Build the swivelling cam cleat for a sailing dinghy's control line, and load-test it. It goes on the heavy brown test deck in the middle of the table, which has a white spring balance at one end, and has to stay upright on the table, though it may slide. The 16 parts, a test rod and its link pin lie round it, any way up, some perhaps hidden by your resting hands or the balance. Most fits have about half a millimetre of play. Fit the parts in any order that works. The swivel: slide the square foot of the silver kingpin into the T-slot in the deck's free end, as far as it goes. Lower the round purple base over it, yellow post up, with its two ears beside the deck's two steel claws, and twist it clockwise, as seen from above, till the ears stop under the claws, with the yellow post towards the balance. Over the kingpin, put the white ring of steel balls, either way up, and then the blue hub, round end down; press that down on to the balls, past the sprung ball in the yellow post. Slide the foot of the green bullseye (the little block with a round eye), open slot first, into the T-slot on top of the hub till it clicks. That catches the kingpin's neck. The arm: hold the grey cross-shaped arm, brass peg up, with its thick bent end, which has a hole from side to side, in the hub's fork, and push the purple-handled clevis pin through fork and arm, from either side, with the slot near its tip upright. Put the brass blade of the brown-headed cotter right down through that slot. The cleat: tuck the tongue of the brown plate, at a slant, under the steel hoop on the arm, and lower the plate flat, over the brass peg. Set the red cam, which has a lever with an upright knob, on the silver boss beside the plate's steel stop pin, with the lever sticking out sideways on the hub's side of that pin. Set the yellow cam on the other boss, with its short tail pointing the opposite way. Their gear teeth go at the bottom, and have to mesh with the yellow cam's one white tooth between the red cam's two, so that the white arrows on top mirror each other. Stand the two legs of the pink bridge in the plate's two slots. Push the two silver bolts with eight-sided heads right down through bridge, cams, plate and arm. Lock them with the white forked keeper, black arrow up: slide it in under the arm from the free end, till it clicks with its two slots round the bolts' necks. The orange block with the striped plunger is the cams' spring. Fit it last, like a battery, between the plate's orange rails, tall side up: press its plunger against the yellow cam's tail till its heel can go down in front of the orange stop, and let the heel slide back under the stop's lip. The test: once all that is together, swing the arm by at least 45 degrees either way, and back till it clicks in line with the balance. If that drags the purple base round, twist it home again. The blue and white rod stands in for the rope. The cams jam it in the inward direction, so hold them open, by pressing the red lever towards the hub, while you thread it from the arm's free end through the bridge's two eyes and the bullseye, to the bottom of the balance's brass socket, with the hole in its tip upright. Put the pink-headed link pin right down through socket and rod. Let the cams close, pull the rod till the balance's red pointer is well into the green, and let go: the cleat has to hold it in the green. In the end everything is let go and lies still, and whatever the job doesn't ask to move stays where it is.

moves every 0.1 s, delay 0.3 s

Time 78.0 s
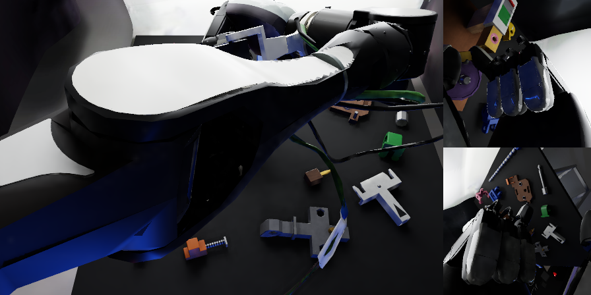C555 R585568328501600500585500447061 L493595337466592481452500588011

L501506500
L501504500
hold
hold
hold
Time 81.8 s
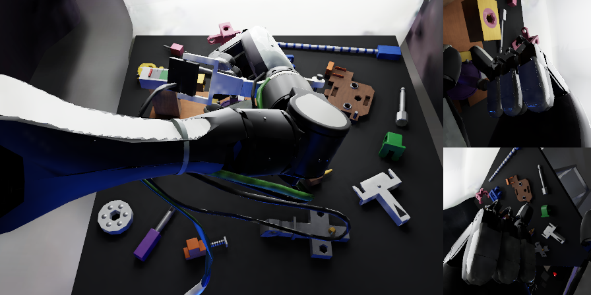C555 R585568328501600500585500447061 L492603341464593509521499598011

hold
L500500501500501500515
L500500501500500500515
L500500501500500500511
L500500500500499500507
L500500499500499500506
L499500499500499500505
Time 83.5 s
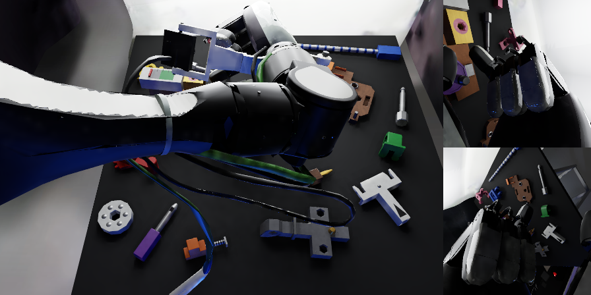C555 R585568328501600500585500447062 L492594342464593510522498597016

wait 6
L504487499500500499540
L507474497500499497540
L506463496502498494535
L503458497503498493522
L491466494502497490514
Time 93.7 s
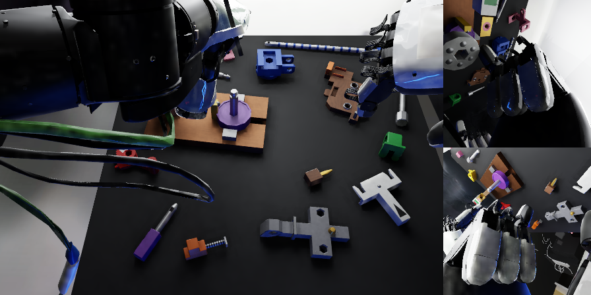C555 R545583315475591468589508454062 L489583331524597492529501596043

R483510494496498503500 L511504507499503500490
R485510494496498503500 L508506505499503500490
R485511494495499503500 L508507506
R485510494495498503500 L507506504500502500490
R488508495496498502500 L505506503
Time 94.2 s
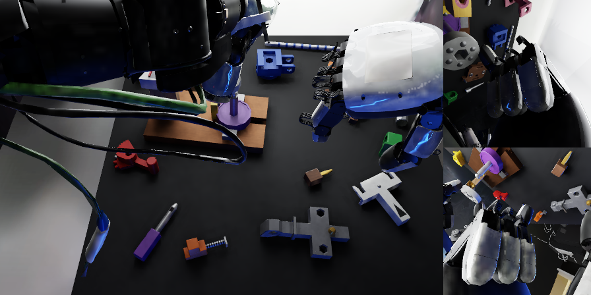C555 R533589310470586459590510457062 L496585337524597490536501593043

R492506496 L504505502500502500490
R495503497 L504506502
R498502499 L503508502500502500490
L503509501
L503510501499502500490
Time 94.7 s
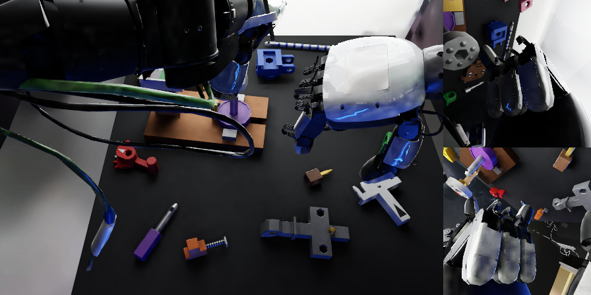C555 R528592309468583454590511458062 L498586339524597490539500592043

L503508501
L502505500
L501503500
L501502500
L501502500
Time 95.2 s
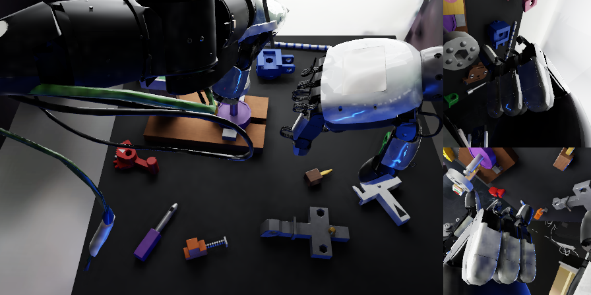C555 R528592309468583454590511458062 L499590340524596489541500591043

L501501499
L501501499
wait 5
L500503500
L500506501
L499505501
L499504501
L499503501
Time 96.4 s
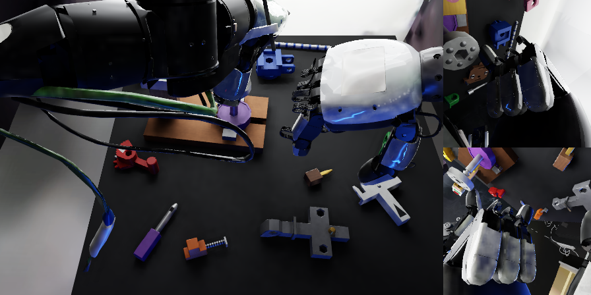C555 R528592309468583453590511458062 L499591340524596489541500591043

L499504500
L499505500
L500503500
hold
hold
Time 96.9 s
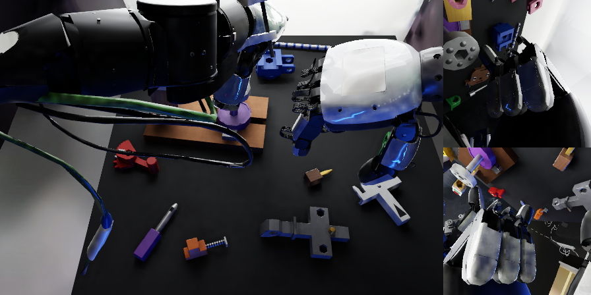C555 R528592309468583453590511458062 L499593340524596489541500591043

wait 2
L499505501
L499510501
L499515500
L500515499
L500514499
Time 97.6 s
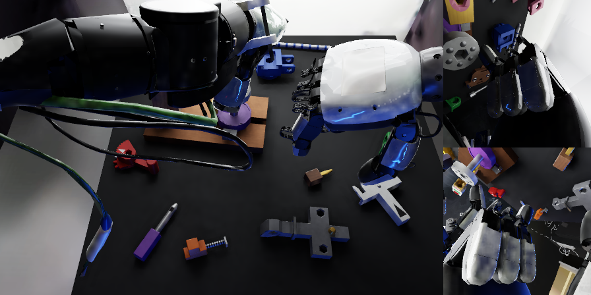C555 R528592309468583453590511458062 L499594340524596489541500591043

L500512499
L500510500
L500510499
L500511499
L500508499
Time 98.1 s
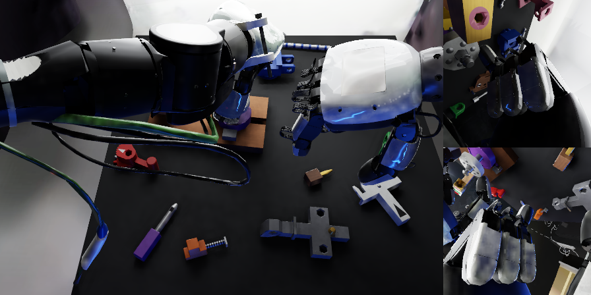C555 R528592309468583453590511458062 L499599340524596490541499591043

L500507499
L501507499
L501506499
L500503499
hold
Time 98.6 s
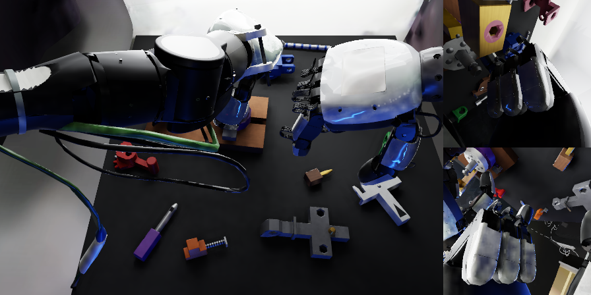C555 R528592309468583453590511458062 L499603340524596489541500591043

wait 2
L500501500500500500515
L500501500500500500515
L500500499500500500513
L500500499500500500508
L500500500500500500506
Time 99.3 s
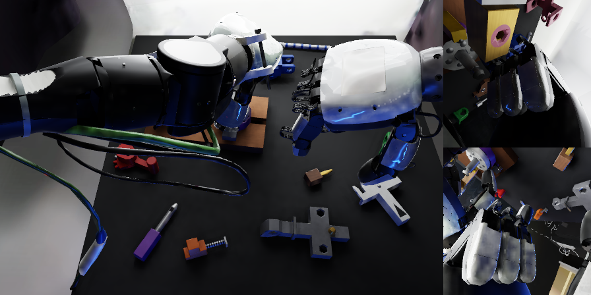C555 R528592309468583453590511458062 L499604340524596489541500591043

L499500501500500500505
L500500500500500500505
L500500500500500500505
L501495500
L503491499
L505478499
L507467499
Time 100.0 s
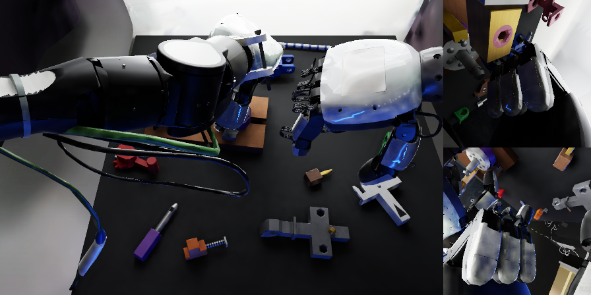C555 R528592309468583453590511458062 L499604340524596489541500591047

L506474500
L502488501
L499497500
hold
hold
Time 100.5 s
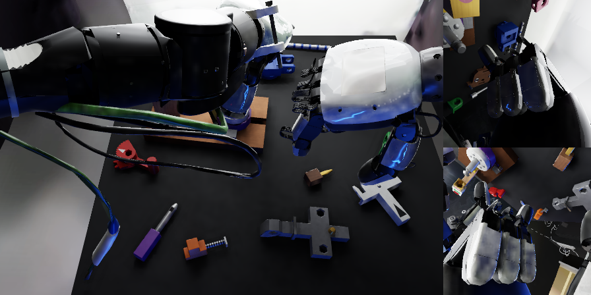C555 R528592309468583453590511458062 L501595340524597489541500591048

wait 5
L498491499
L495481497
R497500514501505500494 L489476493
R495500529502509499494 L484476489
R493501538503512498495 L478483484
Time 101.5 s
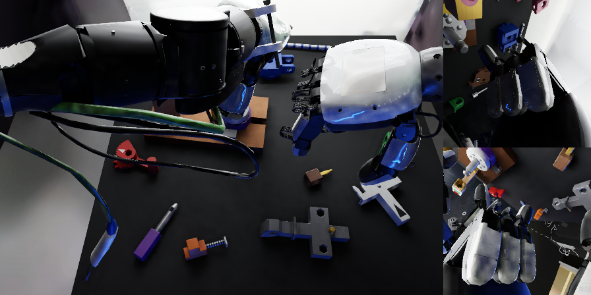C555 R528592309468583453590511458062 L500593339523597488541501591048

R490502540505512498500 L476487482
R489502537504511498500 L476490482
R489503536503511499500 L474494480
R489504538503512498500 L473498477
R490504533503512498500 L474500478
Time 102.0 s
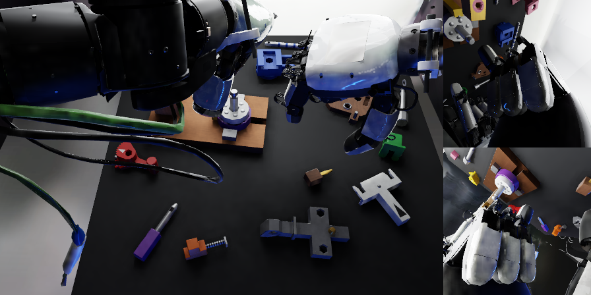C555 R526593324463586463581510443060 L492585331524596489541501591048

R490504533503512498500 L472507477
R489504533502513498500 L472512476
R491503529502511498500 L474513479
R490502529502512498500 L478521484
R490503532501514497500 L482529488
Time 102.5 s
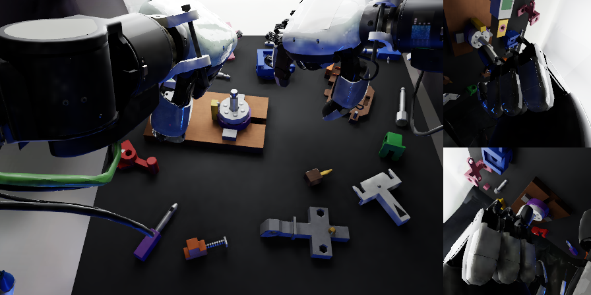C555 R524595339461588475569511429060 L483585322525596490540499591048

R491502524501511498500 L486525491
R490502523501511497500 L492513495
R491502526501514497500 L497503499
R491501519500510498500
R491500517500510497500
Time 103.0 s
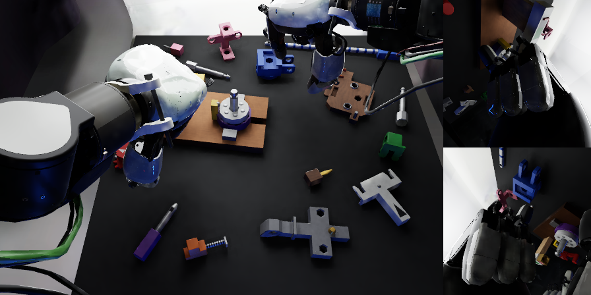C555 R523597353461591486553510416060 L475595315525596489541500591048

R492500517499513498500
R492499514500511498500
R491499512500511497500
R492500511500511496500
R491499510499511497500
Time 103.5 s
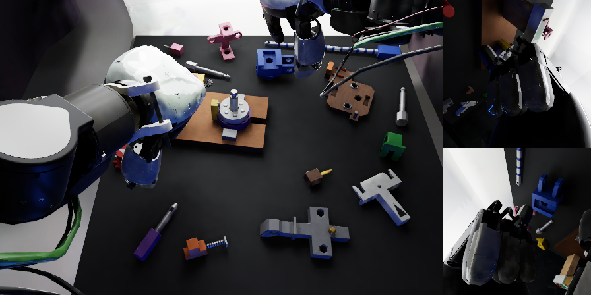C555 R522597363463593494533507406060 L475595316524596489541500591048

R491499505499506499500
R491499504499508498500
R493499505498512496500
R493499505499510497500
R488500501498511498500
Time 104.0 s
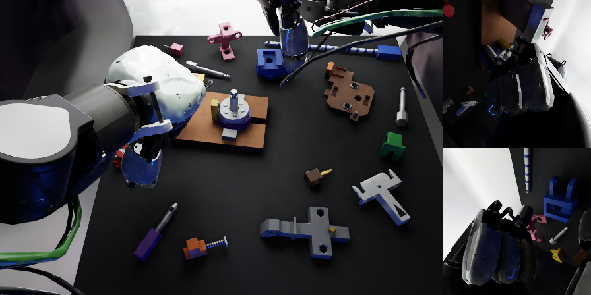C555 R520598367468595499518505402060 L475595316524596489541500591048

R488503499497514496500
R489502499498510497500
R489500498499503499500
R493499499
R497499500
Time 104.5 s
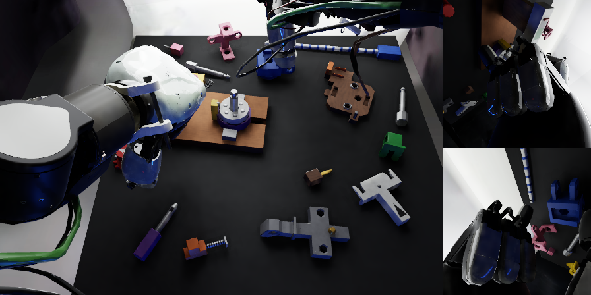C555 R520599369474597502496501400060 L475595316524596489541500591048

hold
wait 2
R498508501
R496515501
R495519500
R493518498
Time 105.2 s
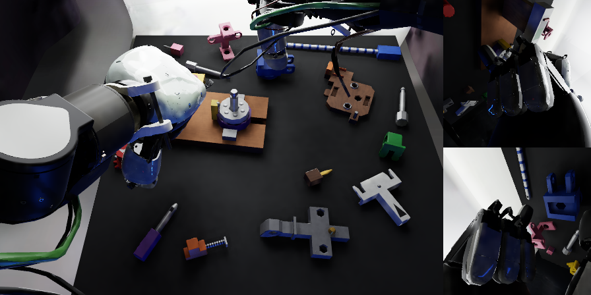C555 R518599369473596502496501400060 L475595316524596489541500591048

R493514498
R494510498
R495510499
R496509499
R496509499
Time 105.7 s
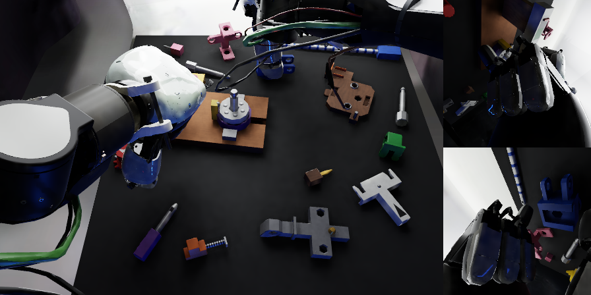C555 R516605369474596502496501400060 L475595316524596489541500591048

R495509498
R496508499
R497505498500499500460
R498502499500499500460
R499501499500500500460
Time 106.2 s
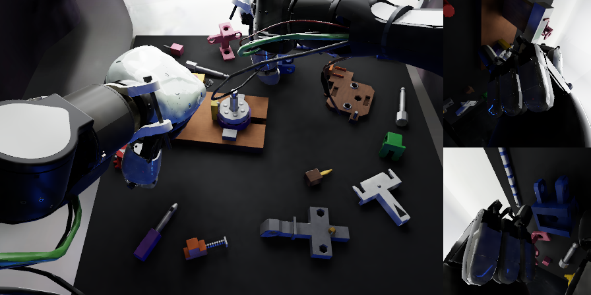C555 R515608369474597502496501400060 L475595316524596489541500591048

R499501499500500500466
R499501499500500500466
R500501499500500500466
hold
hold
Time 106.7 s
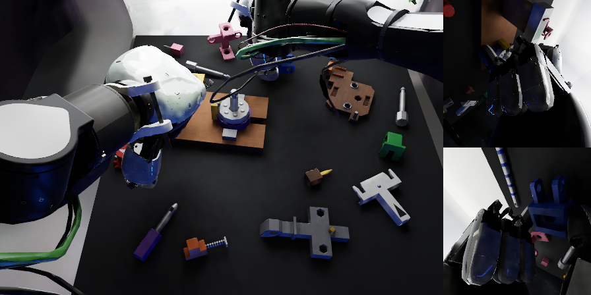C555 R515609369474596502496501400039 L475595316524596489541500591048

hold
hold
R501495500
R503490501
R502478501
R503468503
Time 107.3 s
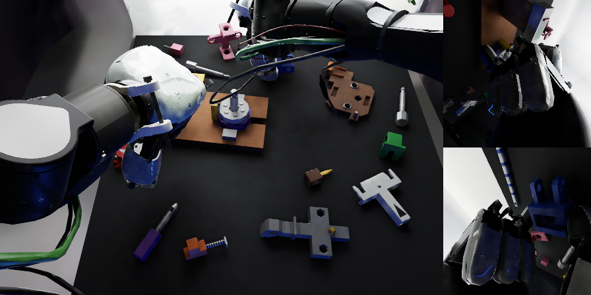C555 R515609369474596502497501400039 L475595316524596489541500591048

R504474505
R504486505
R504496503
R503498501
R502498501
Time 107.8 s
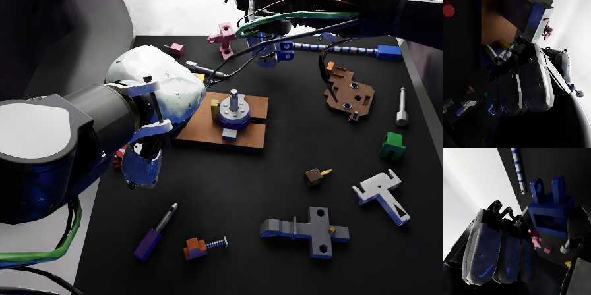C555 R514601368473596501498500400039 L475595316524596489541500591048

R503498502
R503498502
R502498502
hold
hold
